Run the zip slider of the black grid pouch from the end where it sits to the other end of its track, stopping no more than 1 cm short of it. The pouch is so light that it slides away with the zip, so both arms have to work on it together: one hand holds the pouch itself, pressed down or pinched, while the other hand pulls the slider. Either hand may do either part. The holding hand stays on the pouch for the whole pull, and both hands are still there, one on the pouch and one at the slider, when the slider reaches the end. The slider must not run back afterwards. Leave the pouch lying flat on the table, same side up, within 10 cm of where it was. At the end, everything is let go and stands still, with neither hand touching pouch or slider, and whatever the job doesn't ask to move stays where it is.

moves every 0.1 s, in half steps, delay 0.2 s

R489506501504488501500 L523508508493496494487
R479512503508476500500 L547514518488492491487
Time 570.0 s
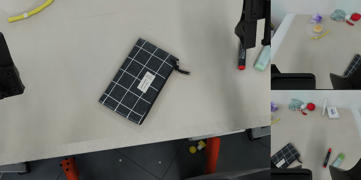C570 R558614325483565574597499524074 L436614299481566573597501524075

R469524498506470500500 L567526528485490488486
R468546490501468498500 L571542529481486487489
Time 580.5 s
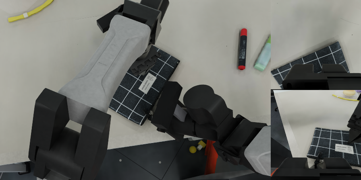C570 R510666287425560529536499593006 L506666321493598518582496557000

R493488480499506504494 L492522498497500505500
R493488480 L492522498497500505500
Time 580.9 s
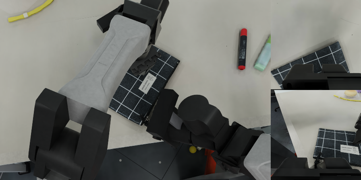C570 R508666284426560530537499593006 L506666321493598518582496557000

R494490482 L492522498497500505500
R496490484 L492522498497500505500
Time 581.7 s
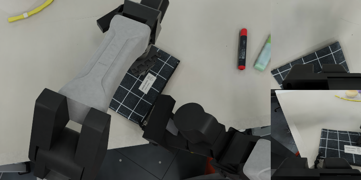C570 R506665281426560531538499593006 L506666321493598518582496557000

R499492498 L492522498497500505500
R496492499 L492522498497500505500
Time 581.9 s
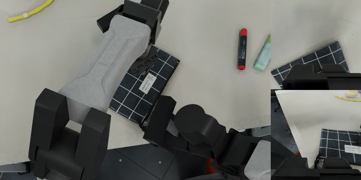C570 R507665280426560531538499592006 L506666320493598517582496557000

R496492499 L490522497497498505500
R496492499 L490522497497498505500
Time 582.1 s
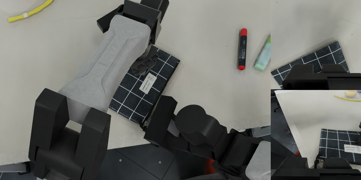C570 R507665280426560532539499592006 L506666320493598517582496557000

R494492498 L490522497496498507500
R494494498 L490522497498498508500
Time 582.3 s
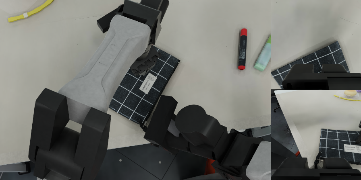C570 R507665280426560532539499592006 L506666320493598517582495557000

R494494498 L490522499498498508500
R494494498 L490522499496498507500
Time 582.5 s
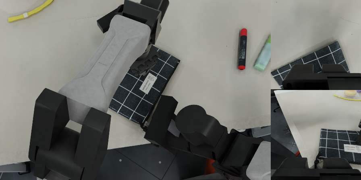C570 R507665280426560532539499592006 L506666320493598517582495557000

R494494498 L490522499498498508500
R494494498 L490522499498498508500
R494494498499498502530 L490522499498498508500
R494494498499498502530 L490522499498498508500
R496496501500498500524 L490522497496498507500
R502502507 L490522499498498508500
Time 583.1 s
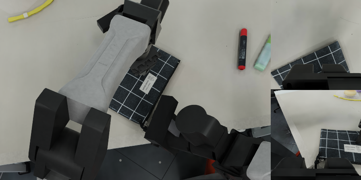C570 R507664280426559531539501592021 L506666320493598517582495557000

R503502511 L490522499498498508500
R501500511 L490522499498498508500
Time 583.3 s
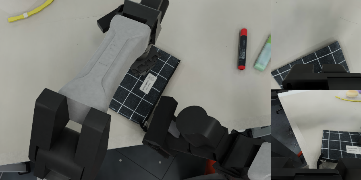C570 R506664279425559530538502593036 L506666320493598517582495557000

R501500513 L490522499498498508500
R499500512 L490522499498498508500
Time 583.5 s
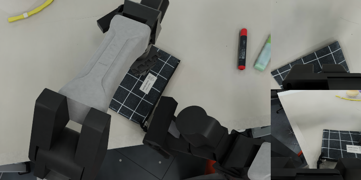C570 R507664279425559529538502593035 L506666320493598517582495557000

R499484512507502504500 L496502501501500502500
R497468510510500509500 L501480502504500499500
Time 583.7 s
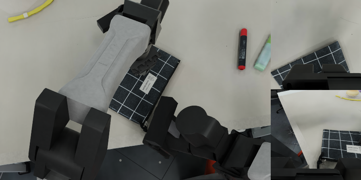C570 R506664279425559529538502593035 L506666320493598517582495557000

R503448503508500508509 L502450507512500495500
R509434498507500506509 L503420511519500492500
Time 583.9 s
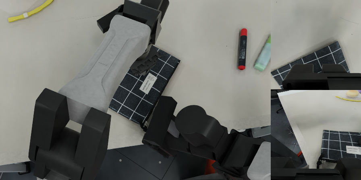C570 R506663279425559530537501593035 L506666320493598517582495557000

R506418502505502505534 L504390509519500492500
R498406508506502508528 L504362509516500494500
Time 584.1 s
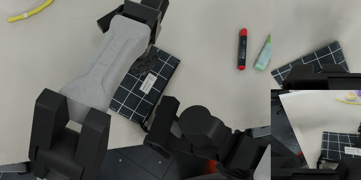C570 R507660278424558530537501593042 L506666320494598517582495557000

R494408509508502508516 L506348516519500492533
R494418509506502508500 L513352530525500490533
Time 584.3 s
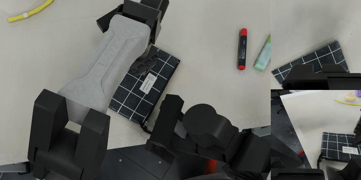C570 R508655278425559530537501593067 L506664319493599516582497557000

R496448507505502505500 L509392521521500491526
R498472506503500505500 L505426512516500494500
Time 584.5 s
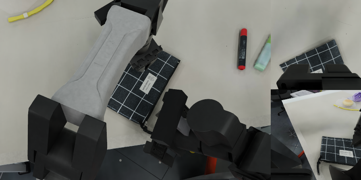C570 R508648278424557530537500593074 L506655320494598517582495557018

R501488502 L502446507512500495500
R501492502 L502448507512500495500
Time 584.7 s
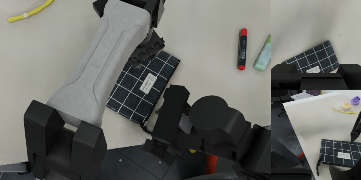C570 R507644279423556531537500593074 L507650321495598520582493557034

R501492504 L502448507512500495500
R501490504 L502448507512500495500
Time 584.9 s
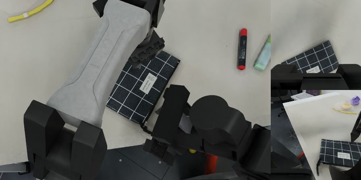C570 R507644279423556531537500593074 L507650321495598520582493557034

R501492504 L502452507512500495500
R501492502 L501458504511500497500
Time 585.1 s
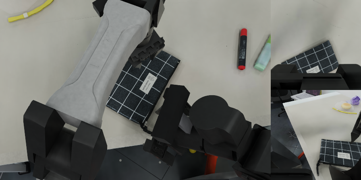C570 R507644279423556531537500593074 L507649322495598520582493557034

R499496502 L501464502509500496500
L499474502507500498500
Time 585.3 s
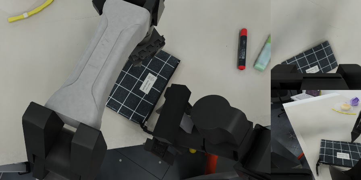C570 R507643279423556532538499593074 L507648322495598522582491557034

L499488502
hold
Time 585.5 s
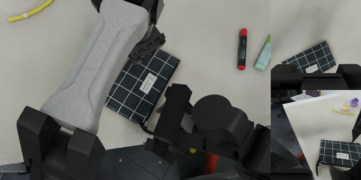C570 R507643279423555532538499593074 L507645322496597524582489557034

L500506500
L500506500
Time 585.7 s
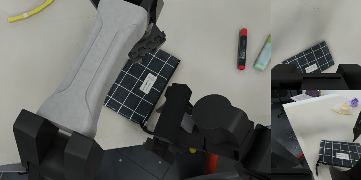C570 R507643279423555532538499593074 L507643322497597525582488556034

L500506500
L500506500
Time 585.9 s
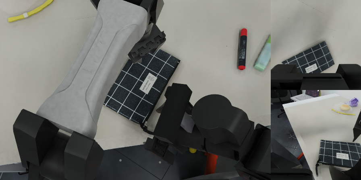C570 R507643279423555532538499593074 L507643322497597525582488556034

L500504500
L500506500
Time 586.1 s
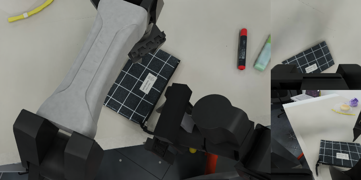C570 R507643279423555532538499593074 L507643322497597525582488556034

L500506500
L500504500
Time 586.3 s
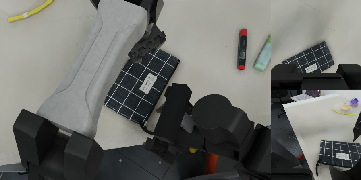C570 R507643279423555532538499593074 L507643322497597525582488556034

L500504500
L500504500
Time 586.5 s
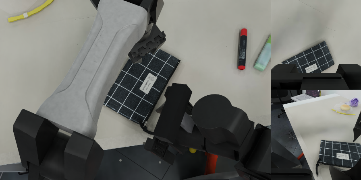C570 R507643279423555532538499593074 L507643322497597525582488556034

L500504500
L500504500
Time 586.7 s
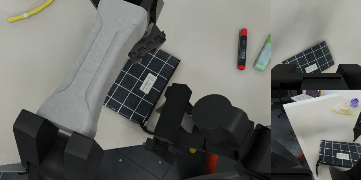C570 R507643279423555532538499593074 L507643322497597525582488556034

L500504500
L500504500
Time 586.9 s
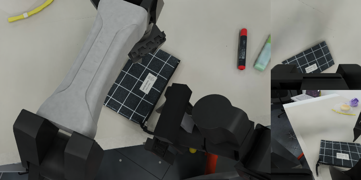C570 R507643279423555532538499593074 L507643322497597525582488556034

L498504499
L498504499
L500504500
L500504500
L500504500
done
